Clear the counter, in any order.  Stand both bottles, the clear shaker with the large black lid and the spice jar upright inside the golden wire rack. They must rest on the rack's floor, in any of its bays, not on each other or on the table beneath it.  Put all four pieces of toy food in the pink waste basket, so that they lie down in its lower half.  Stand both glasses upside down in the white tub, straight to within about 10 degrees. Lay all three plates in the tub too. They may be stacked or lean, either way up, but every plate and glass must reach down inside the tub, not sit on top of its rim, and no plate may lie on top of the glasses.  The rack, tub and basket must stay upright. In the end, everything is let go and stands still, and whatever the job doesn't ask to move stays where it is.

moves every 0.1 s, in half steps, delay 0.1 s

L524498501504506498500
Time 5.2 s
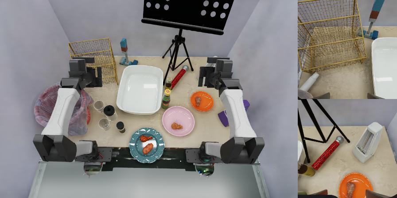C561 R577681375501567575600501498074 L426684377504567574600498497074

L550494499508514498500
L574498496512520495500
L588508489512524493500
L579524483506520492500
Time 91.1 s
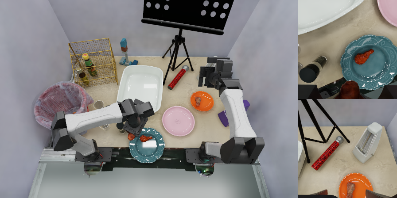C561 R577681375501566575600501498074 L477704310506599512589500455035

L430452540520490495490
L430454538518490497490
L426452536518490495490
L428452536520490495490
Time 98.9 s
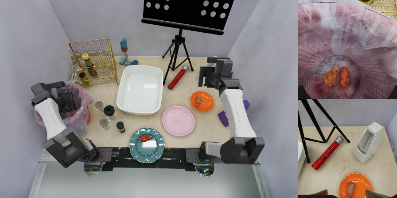C561 R577681375501566575600501498074 L392702343501586551598489517055

L474350501531500522500
L480358501531502520500
L484368501529504518500
L504392508521508515500
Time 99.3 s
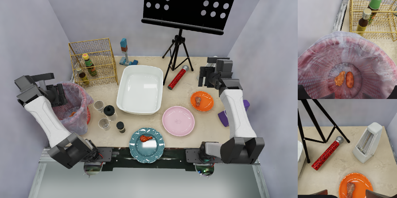C561 R577681375501566575600501498074 L388681344493579560598495518055

L525412513513514511500
L549440523503520510500
L566462532497524510500
L564478528492520508500
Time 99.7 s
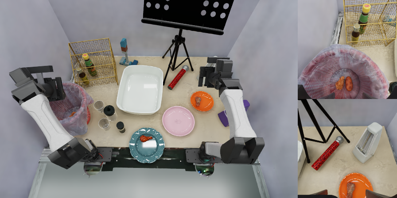C561 R577681375501566575600501498074 L392670346493576565599500511055

L561486523491516511500
L563490520491516511500
L565492520493518510500
L565496514491518511500
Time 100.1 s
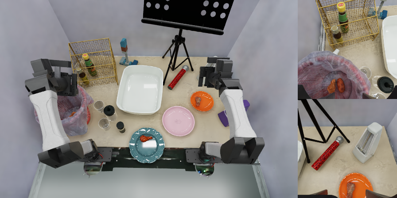C561 R577681375501566575600501498074 L407670352502580560600504492055

L567500512491520511500
L563500510493520510500
L562504504493522510500
L566508498493524512500
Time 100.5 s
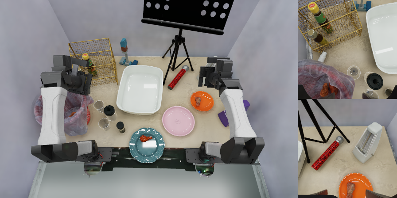C561 R577681375501566575600501498074 L419672354507584554597506477055

L560510495493522510500
L557520487493522510500
L557532479489522513500
L559538475489522513500
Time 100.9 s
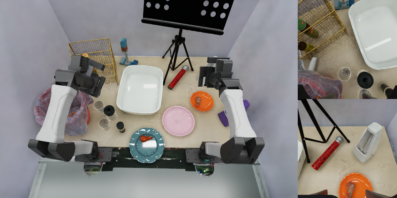C561 R577681375501566575600501498074 L433675353511587548591511459055

L557536473491522513500
L556538469491522513500
L556538467491520513500
L556538465491520513500
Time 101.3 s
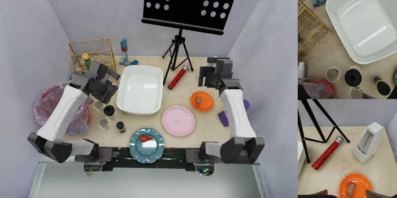C561 R577681375501566575600501498074 L444682347512591540582513444055

L556536463491518515500
L554534461493518514500
L554534457493518514500
L553534455493516514500
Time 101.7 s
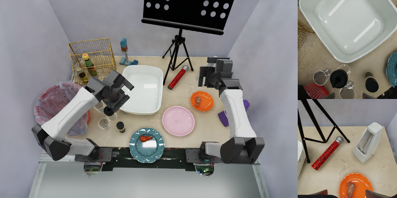C561 R577681375501566575600501498074 L454688341511593534573515433055

L553532455493516512500
L551532453495514512500
L551532451495516514500
L551532451495514514500
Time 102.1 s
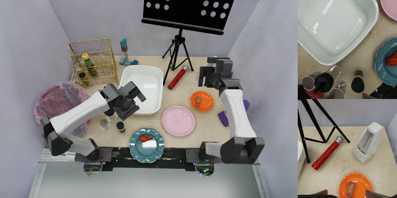C561 R577681375501566575600501498074 L465694332508596528560518422055

L549534451495514514500
L549532449495514512500
L549530449497514512500
L551532449497514512500
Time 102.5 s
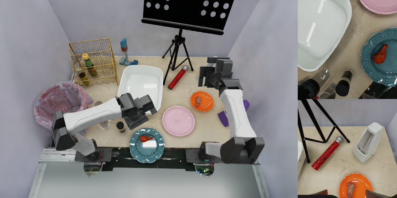C561 R577681375501566575600501498074 L474700322502597524549520415055

L553534449497514510500
L557530453496514508500
L556530461498512504500
L552528469498510502500
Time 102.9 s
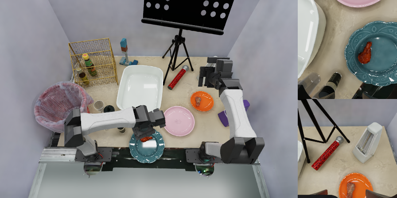C561 R577681375501566575600501498074 L481708313495598521538521410055

L543524476500508500500
L539518480500506500500
L529506488
L524506497
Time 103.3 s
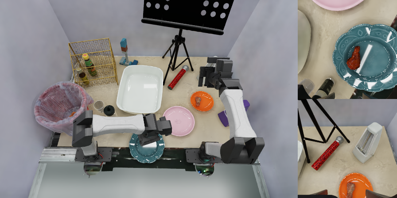C561 R577681375501566575600501498074 L486713309493598521532522408055

L522508503
L520510503
L512514503498502500500
L508516502
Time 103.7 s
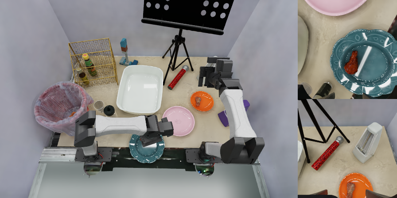C561 R577681375501566575600501498074 L489715308495598521532522408055

L506518502
L504520500
L500516500
L498510500
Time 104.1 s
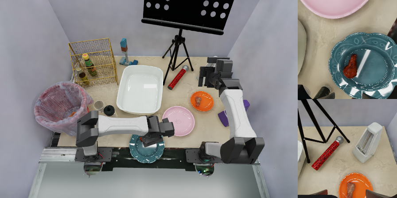C561 R577681375501566575600501498074 L490718308495598521533522408055

L498506500
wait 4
L502522506
L505540512
L503552514
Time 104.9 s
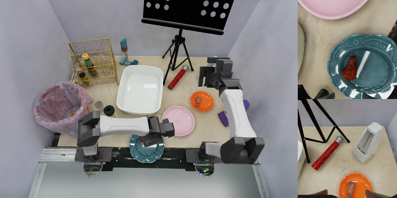C561 R577681375501566575600501498074 L491720309496598521532522408055

L499548514
L499532514
L497526512
L497524510
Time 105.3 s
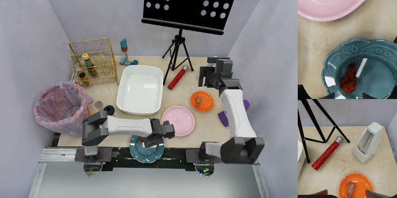C561 R577681375501566575600501498074 L491728310495598521531522407055

L494524508
L494516506
L496514506
L498514506
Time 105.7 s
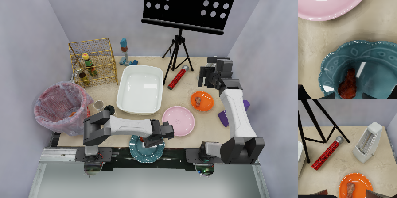C561 R577681375501566575600501498074 L491731310495598521530522407055

L496516506
L494518506
L496516508
L496510508
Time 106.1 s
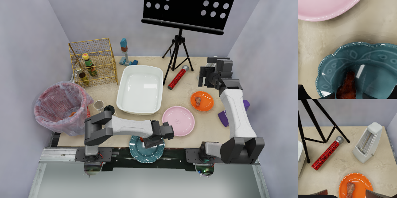C561 R577681375501566575600501498074 L491734310495598521530522407055

L496504506
L496502506
L496502506
L496502506
L496502506
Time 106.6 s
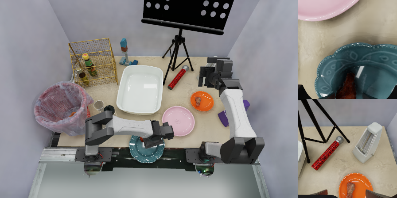C561 R577681375501566575600501498074 L491735311495598521530522407055

L496502506
L496500504
L496500504
L496500504
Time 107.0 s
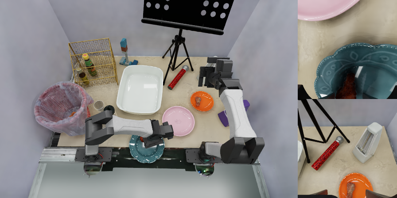C561 R577681375501566575600501498074 L491735311495598520531520407055

L496500504
L496500504502500502460
L496500506502500502460
L498500504502500500460
L500500504502500500465
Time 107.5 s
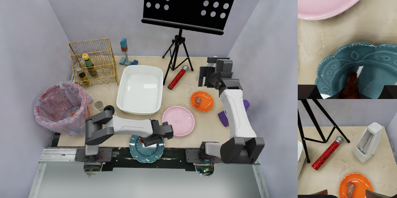C561 R577681375501566575600501498074 L491735311495598520531521407035

L500500502502500500466
L500500504502500500466
L504476504
L510452505502500496490
L505416510504496492490
L505386516507492484490
